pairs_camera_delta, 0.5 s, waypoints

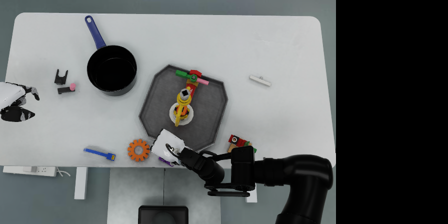R -14 143 991, -17 51 84, -86 -50 13, 36, tips -54 109 197, -55 181 186, -64 128 153, -84 130 144, -104 131 134. L -390 -16 873, 63 30 71, 19 -95 24, 39, tips 39 122 193, 43 186 194, 56 131 159, 76 135 150, 96 137 141. Camera 993, 0 -24 -97

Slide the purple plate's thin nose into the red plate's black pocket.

R: position x=+0 y=+7 z=+23 rotation rx=-0.2 ry=-0.1 rz=+0.4 grip=+5 thumb thumb_x=+0 thumb_y=+1 thumb_z=+0 index index_x=+0 index_y=+0 index_z=+0 | L: position x=+0 y=+0 z=+0 grip=+5 thumb thumb_x=+0 thumb_y=+0 thumb_z=+0
